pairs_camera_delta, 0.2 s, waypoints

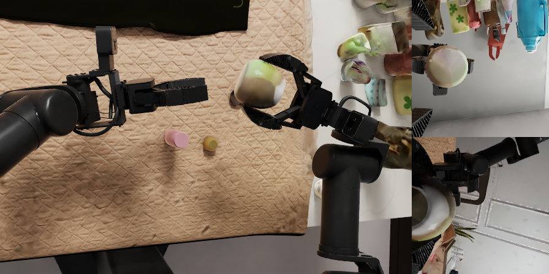R 84 -102 691, -90 -30 -30, 37 -90 -21, 86. L 12 -92 688, 99 -11 1, 4 25 -97, 105. Camera 870, 37 10 -92

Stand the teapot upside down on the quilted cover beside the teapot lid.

R: position x=-4 y=+0 z=-4 rotation rx=+0.5 ry=-0.9 rz=-0.2 grip=-17 | L: grip=-1
